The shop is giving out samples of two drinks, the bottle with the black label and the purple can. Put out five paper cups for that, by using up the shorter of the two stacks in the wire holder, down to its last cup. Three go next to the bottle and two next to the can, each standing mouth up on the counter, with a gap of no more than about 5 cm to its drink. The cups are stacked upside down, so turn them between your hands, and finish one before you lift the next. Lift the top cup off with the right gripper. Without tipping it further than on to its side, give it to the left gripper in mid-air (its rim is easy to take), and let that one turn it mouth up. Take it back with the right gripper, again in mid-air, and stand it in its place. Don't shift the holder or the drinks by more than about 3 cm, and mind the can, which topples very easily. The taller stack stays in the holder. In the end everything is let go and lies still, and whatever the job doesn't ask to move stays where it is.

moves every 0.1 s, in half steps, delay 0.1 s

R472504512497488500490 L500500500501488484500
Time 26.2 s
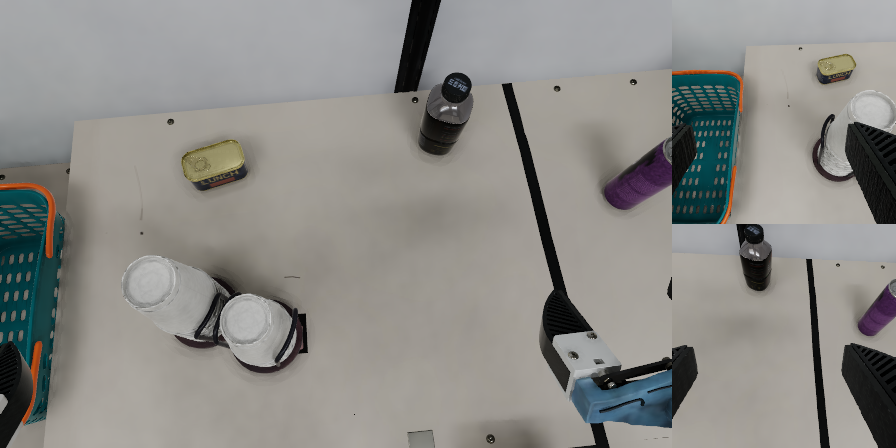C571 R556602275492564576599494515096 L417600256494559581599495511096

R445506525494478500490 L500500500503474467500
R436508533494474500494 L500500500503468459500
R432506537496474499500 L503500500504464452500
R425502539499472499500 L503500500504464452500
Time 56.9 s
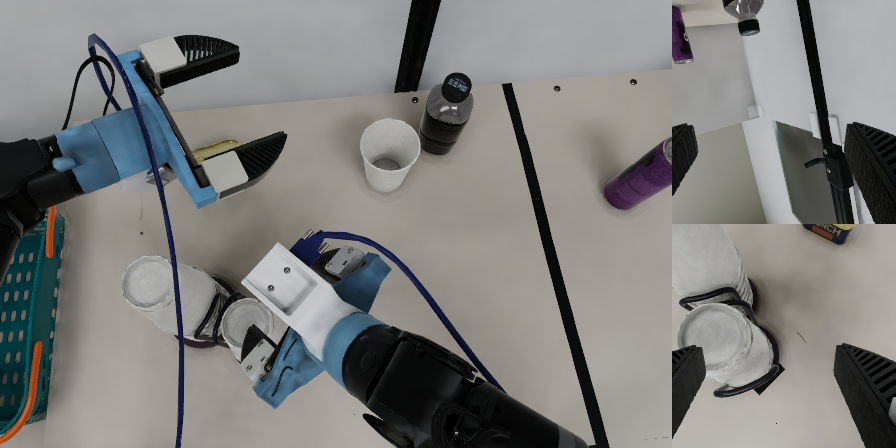C571 R477632275453580537561499580085 L476604325580527554448486584094

R478492474503484506500 L501494499
R478494474503482506500 L501496499
R481494476502484507500 L500496500
R482492478502486507500 L499496499
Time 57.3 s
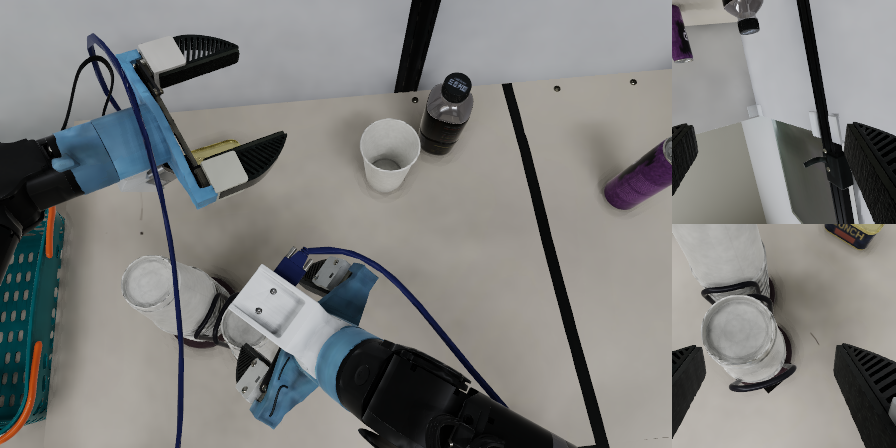C571 R475633271450580533554498584085 L476604325580527554448486584094

R483490481502488507500 L499496499
R483490481503488508500 L501496499
R483490481502488507500 L501496499
R486490486502492507500 L501496499
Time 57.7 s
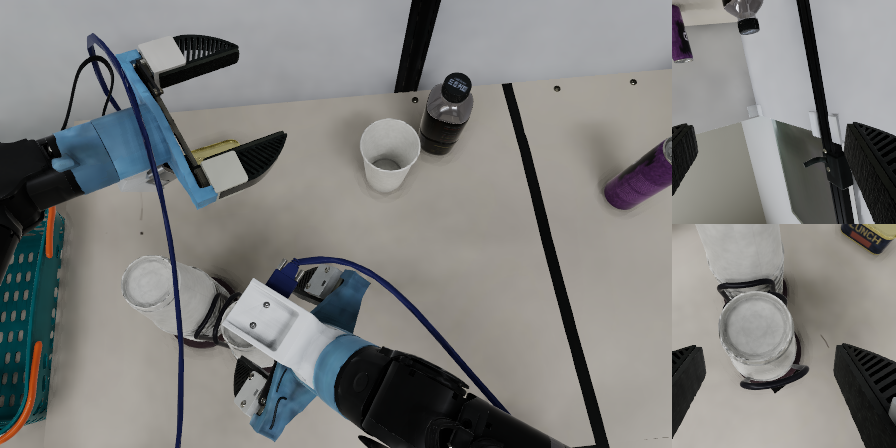C571 R473634268448580531548498587085 L476604325580527554448486584094

R490488490502494507500 L501496499
R491488495502498507500 L501496499
R491486495502498507500 L499496499
R493486496502498507500 L499496499
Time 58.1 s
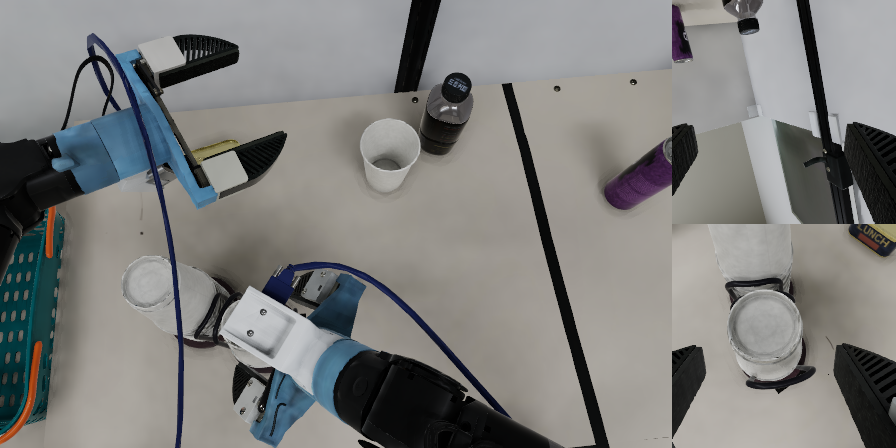C571 R473634266447580529546498589085 L476604325580527554448486584094

R493486499502498507500
R493486499500500506500
R493486499500500506500
R493486499500500506500
R493486499500498506500
R493486499500498506500
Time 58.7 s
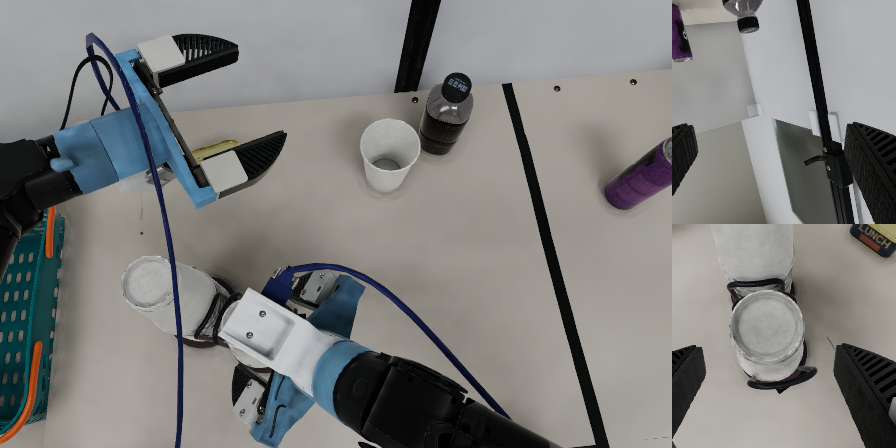C571 R473634266447579529546498589085 L476603324580527554447486584094

R493486499502500507500
R493486499
R493486499500500506500
R494486500
R494486500
R494486500
R494486500500500506500
R494486500500500506500
R494486500500500506500
R494486500
R494486500
R494488500
R494488500
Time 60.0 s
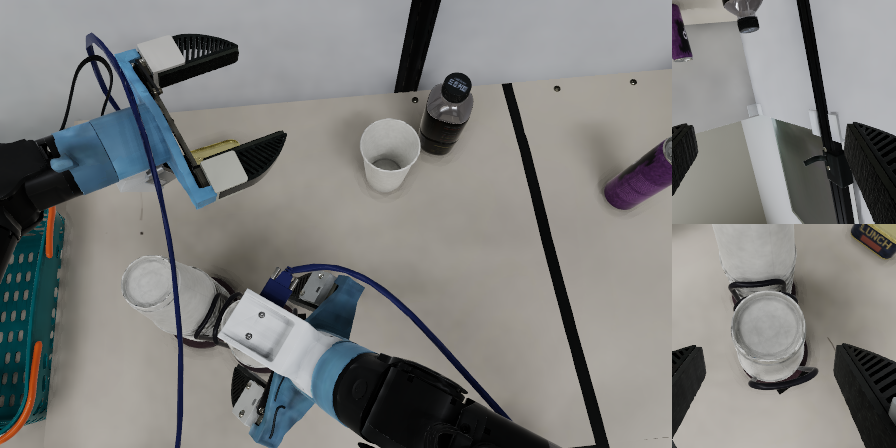C571 R472634266446579529546498589085 L476603324580527554447486584094

R497490500
R497490500
R496492502
R496492502
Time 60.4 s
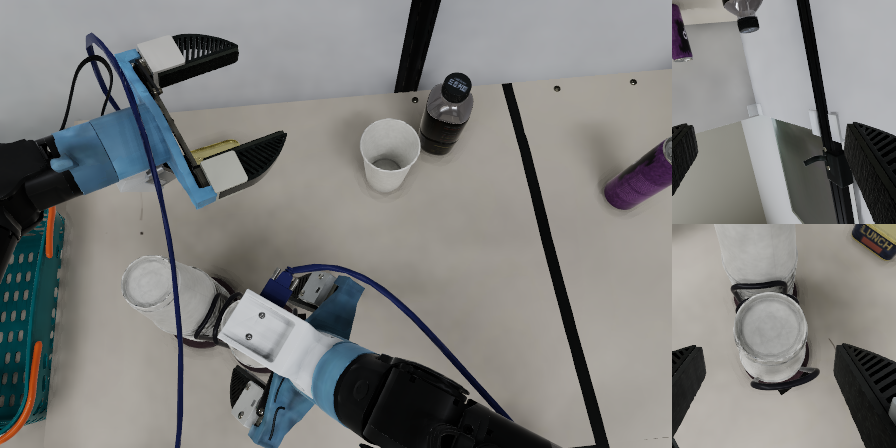C571 R472633266446579529546499589085 L476603324580527554447486584094

R496492502
R479516510
R462538519
R458548521
R464554518
R469550515
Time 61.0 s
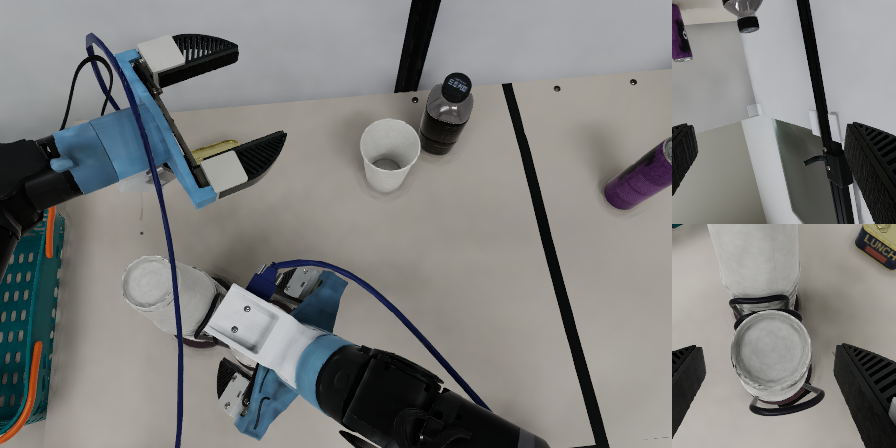C571 R467637268444578529545499589085 L476603324580527554447486584094

R475540512
R480532509
R489522506500500500470
R496516504500500500470
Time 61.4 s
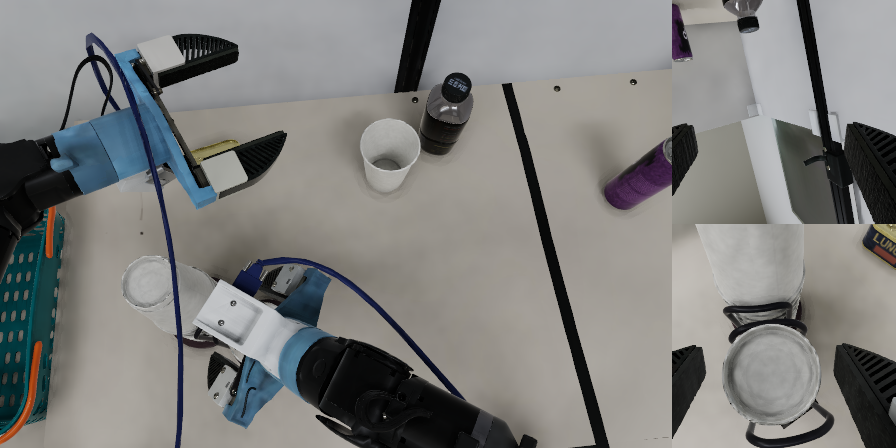C571 R463642270444578529545499589079 L476603324580527554447486584094

R499514501499500499481
R500512500499500499493
R501512501499500499493
R501512501500500497493
R501482501
R501452501
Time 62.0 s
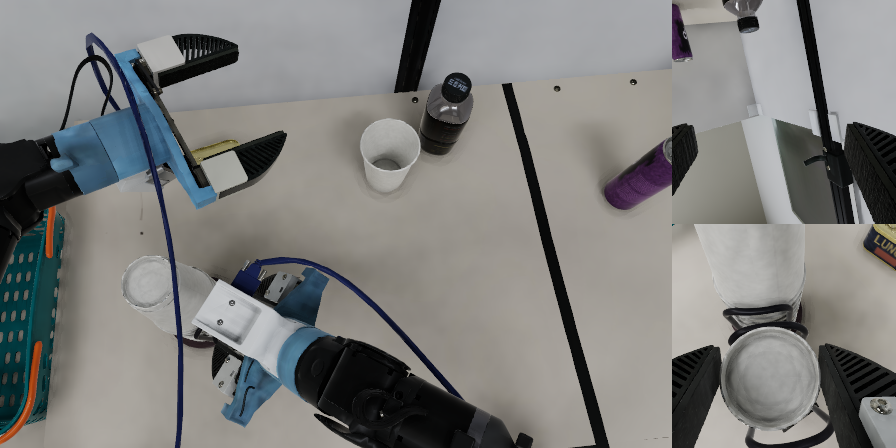C571 R463642270444577529545499589062 L476603324580527554447486584094

R501426501
R501438501
R504436498
R506432497
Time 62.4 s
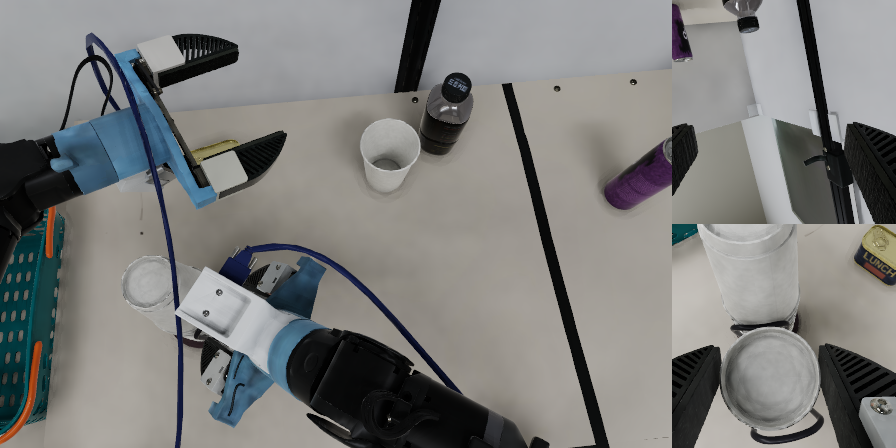C571 R463632271444578530546499589062 L476603324580527554447486584094

R503416497
R501436499
R514444511497508506490
R530454523495516509490
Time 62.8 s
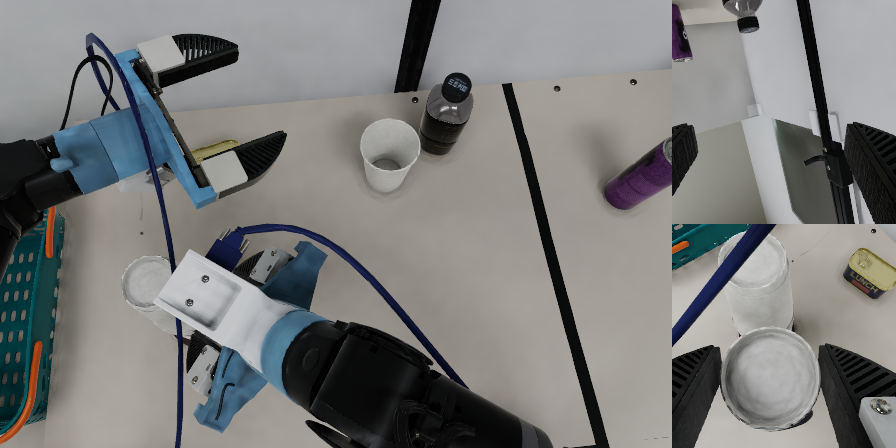C571 R463619271443577531546499589062 L476603324580527554447486584094

R539452529495520511490
R555458541495524514490
R565470548495524517490
R572486555495524517490
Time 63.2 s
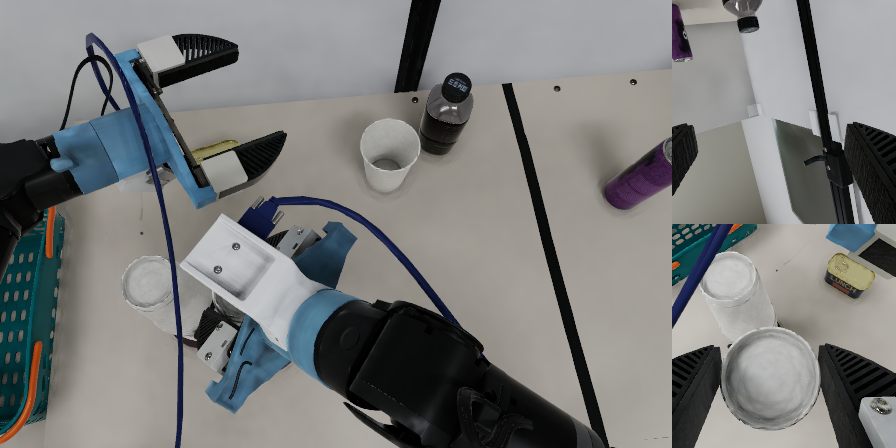C571 R469612277442574535555503584062 L476603324580527554447486584094

R552496541496518513490
R549498541498516514490
R553494545499518516490
R565492554498520517490
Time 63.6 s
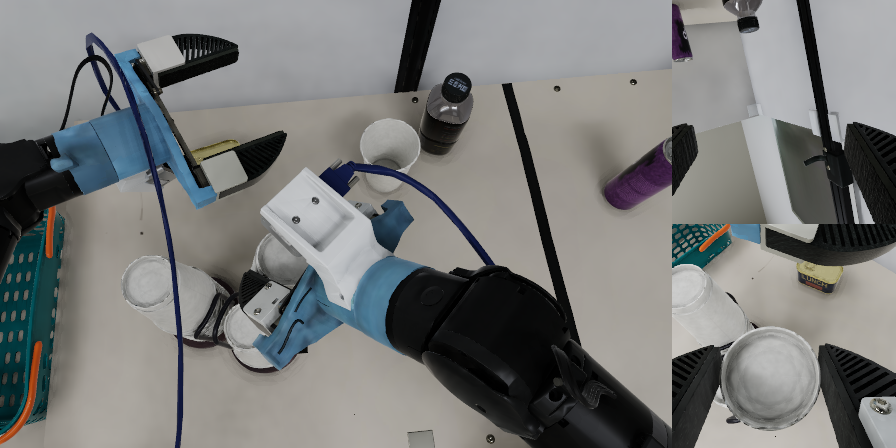C571 R479611285441571539564510576062 L476603324580527554447486584094

R548492543499516513490
R549494541500516514490
R555494547499518516490
R565494554498520517490
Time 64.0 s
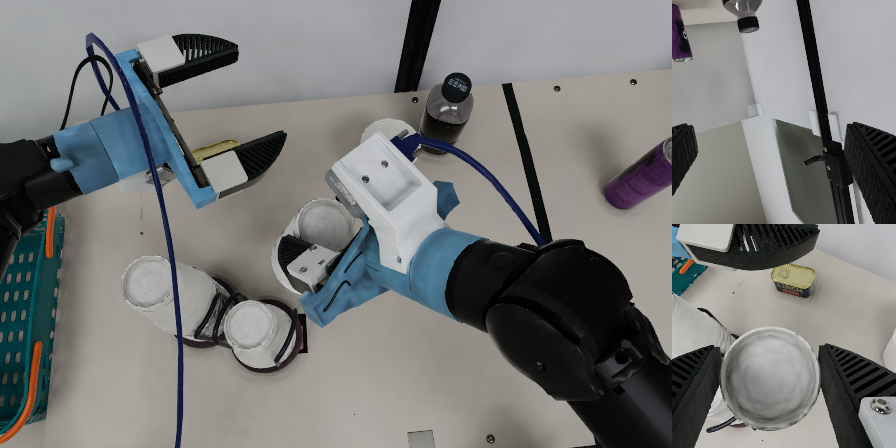C571 R489609292440567545570516569062 L476603324580527554447486584094

R551492543499516513490
R549492541500516514490 L524504481500510500500
R556492545500518514490 L546510461500518500500
R565492554499522516490 L562512446501522499500
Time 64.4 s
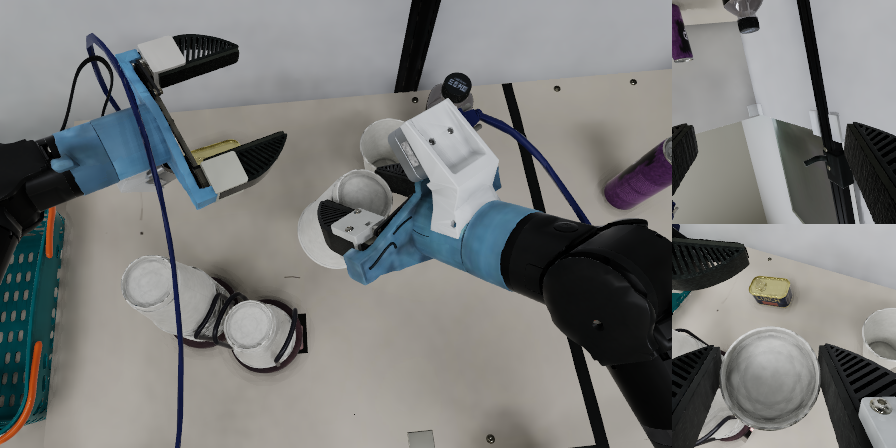C571 R498608300440563550576523561062 L477604324580527554448486584094

R551494543499516513490 L558510448501522499500
R543496536499516513490 L560508446501522499500
R539500534498518514490 L562508443501524499500
R543500539498522517490 L572510436500528497500
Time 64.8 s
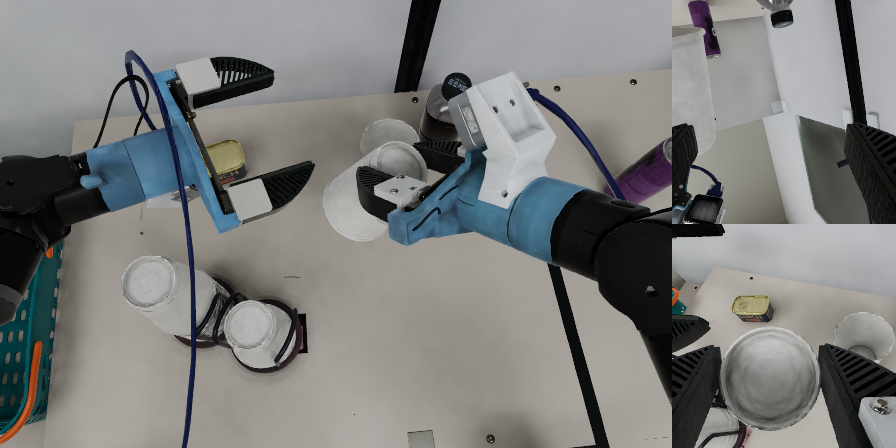C571 R507606308441559556580529553062 L485606317585526545457486589094

R535500530499518513490 L558508448500522497500
R525500523498518514490 L564512462499520499500
R519500518498518514490 L573516476500516500500
R519500518496522518490 L587520481500518500500
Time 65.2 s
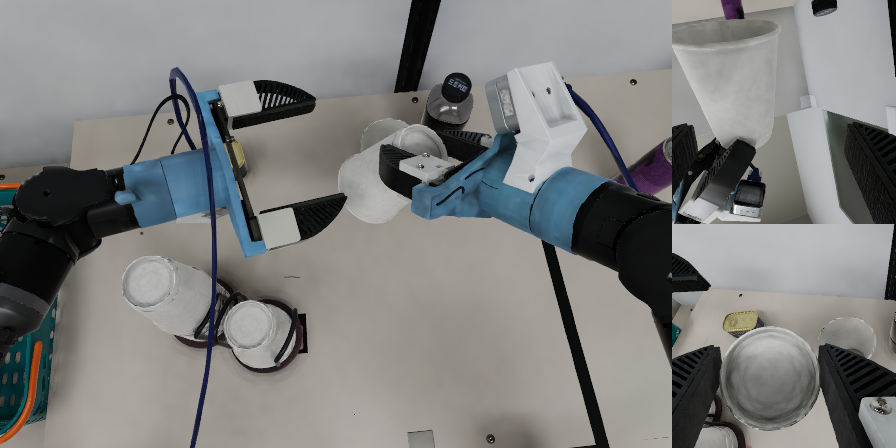C571 R513606312443555561582535545062 L496607309590526536467486593094

R516498512498520514490 L568520493500512500500
R512498508499512510490 L565522510500506500500
R507498504499506504490 L568522524500504500500
R506500503 L580526529
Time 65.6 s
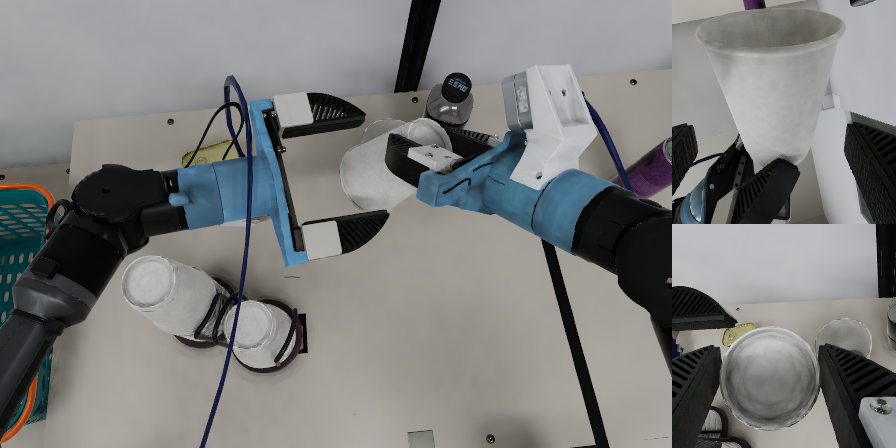C571 R515606314445553565583541537062 L507610307592526529474486596094

L564522522
L553518517
L547514517
L534510513499500499469
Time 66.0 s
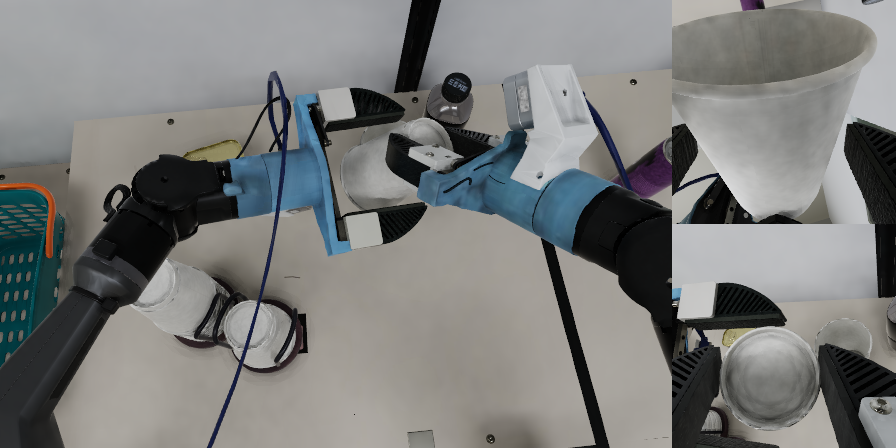C571 R515606314445553565583541537062 L517613310592526528475484596094

L520510508497500500469
L509508505497500500481
L507506504497500500493
L507506504497500500493
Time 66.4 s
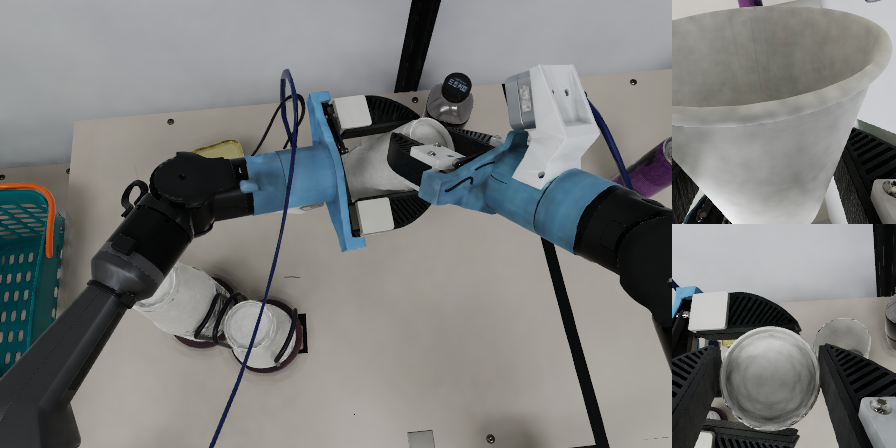C571 R516606315445553565583542536062 L520614311592525528475484596072

L506504503497500500493
R500500500501502501524 L506506503
R500500500501502501524 L506506503
R500500500500500500517 L506506503
R497502497 L506506503
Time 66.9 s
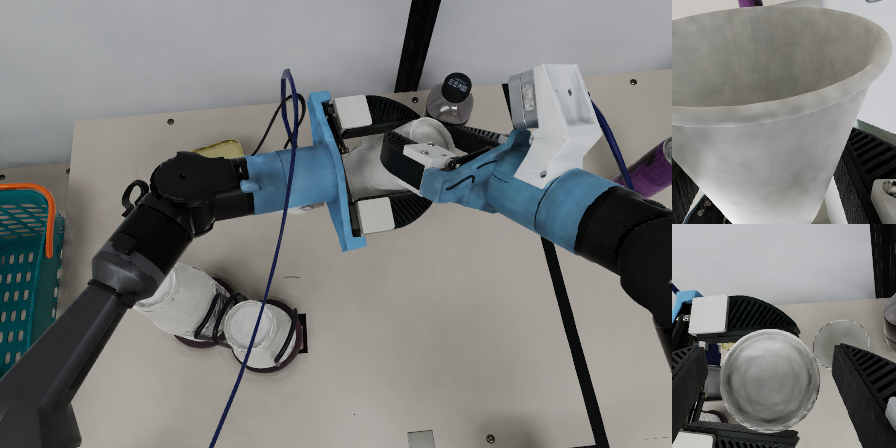C571 R516606315446552566583542535083 L520614311592525528475485596072

R497504497 L506506503
R497504497 L506504503
R497504497
R514488477 L501502501528506508490
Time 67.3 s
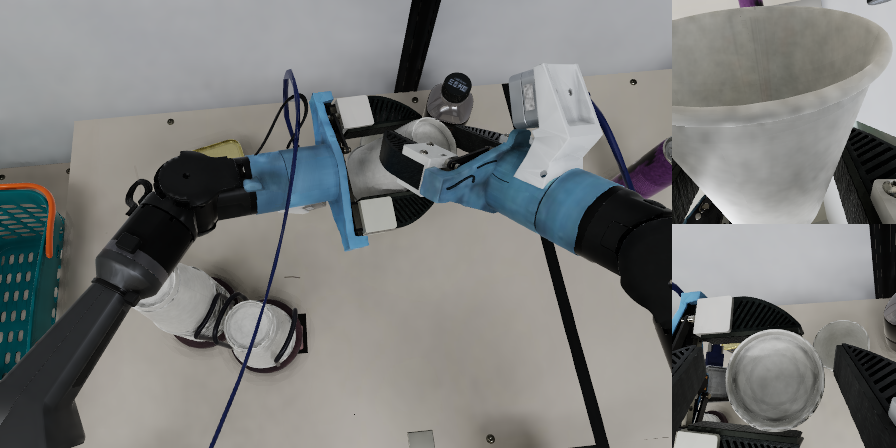C571 R516606315446552566583542535084 L521614312593525528475486596072

R529472458 L500502500556512517490
R538462445 L500502500571516521490
R531464450 L500502500564514520490
R524466457503498497475 L500502500584520525490
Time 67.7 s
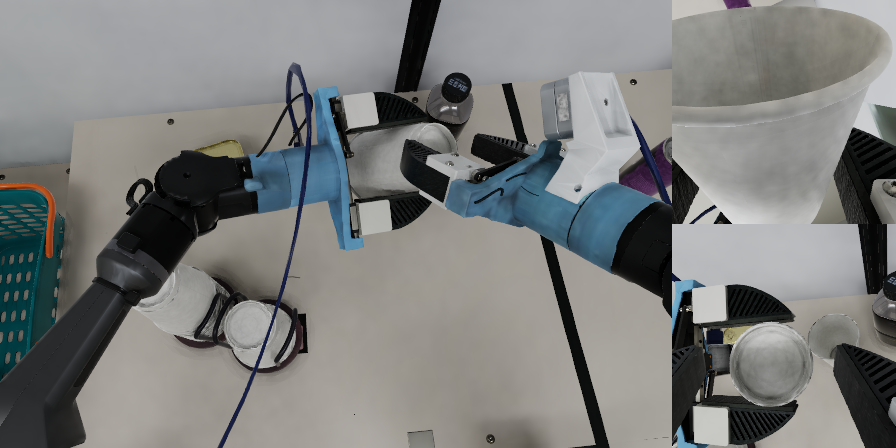C571 R521602310447553566584542534084 L521614311592525529482460590071

R520470467503500494475 L500502500600522529490
R514478477503500494484 L500502500588520526490
R511482486503504489481 L499500499600522529490
R511486491502508486483 L499500499613526533490
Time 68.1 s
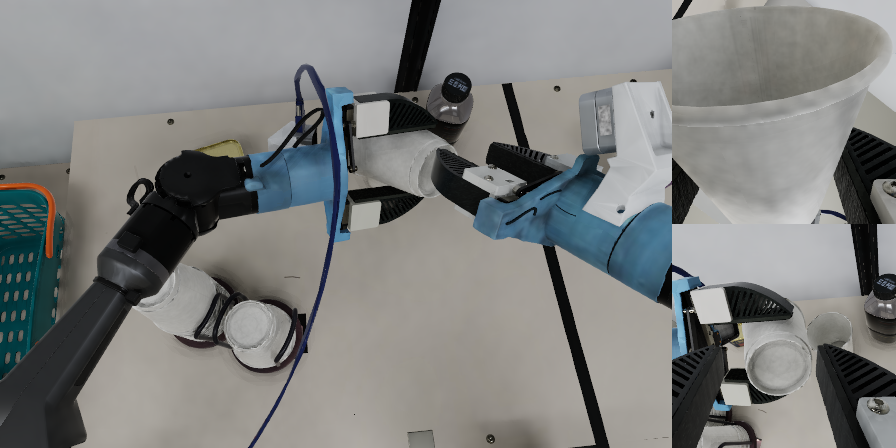C571 R524597305448552567585540534057 L521614311592524530500422562071

R508486497502510483490 L500500500632530538490
R506486500505510483500 L500500500638532540490
R506486503507510481500 L499500499642532542490
R506486508507510481500 L499498499642532542490
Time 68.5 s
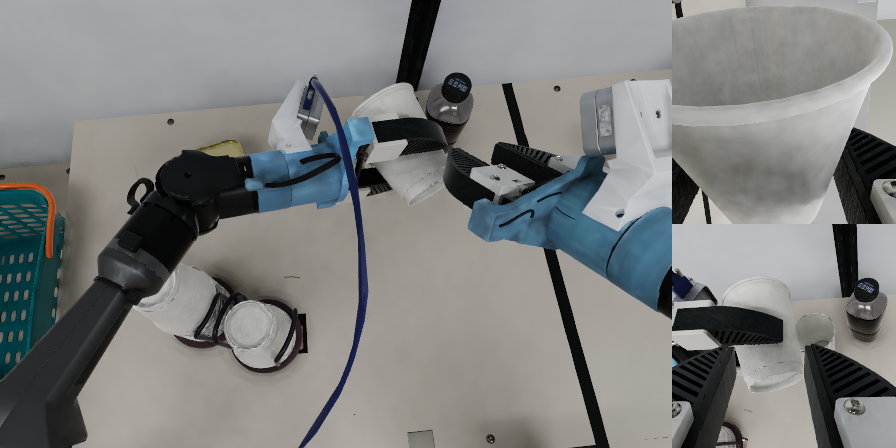C571 R526595305456556570590532530044 L521615310593522530524403497071

R507482510508512483500 L499500499642532542490
R506484511508512483500 L499498499642532542490
R505488513505512483500 L499498499642532542490
R505490515505512483500 L500498497642532542490
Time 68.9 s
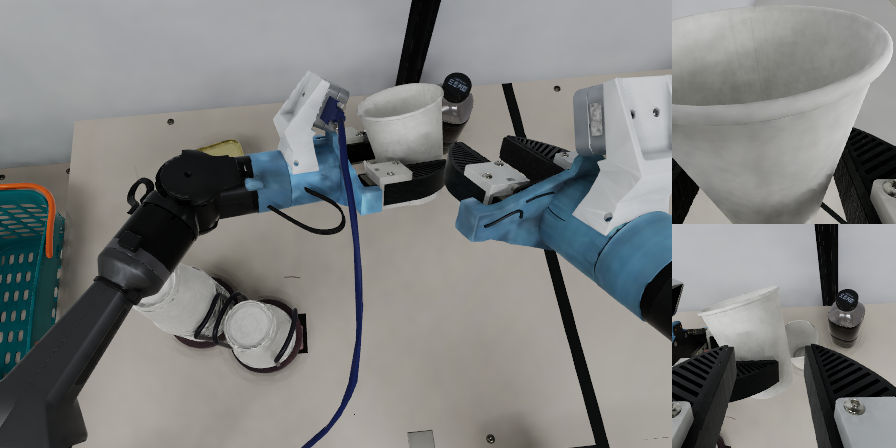C571 R526593305466557575594522526044 L521617310594520529535441427071

R503498511501508487500 L500498497600522529490
R502504507500504492500 L500498497554512516490
R499508504497502494500 L499498499517504505490
R497508503
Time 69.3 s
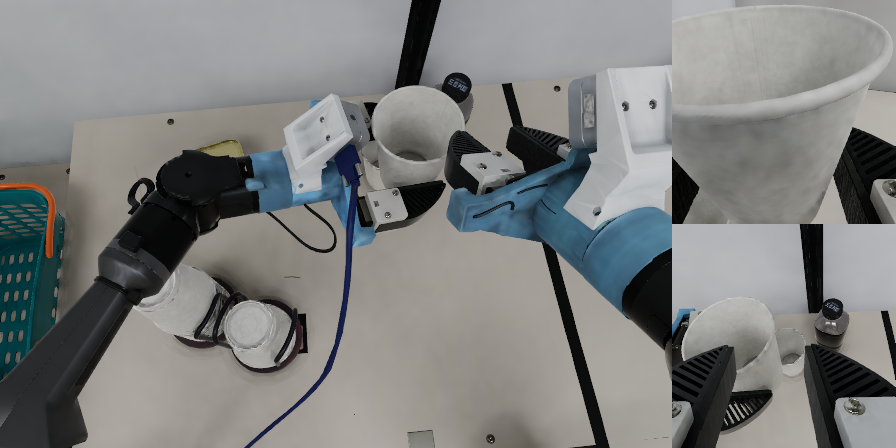C571 R527591306472557578596516522044 L521617311594520527530491405071

R497508503
R497506503
R497506503
R497506503
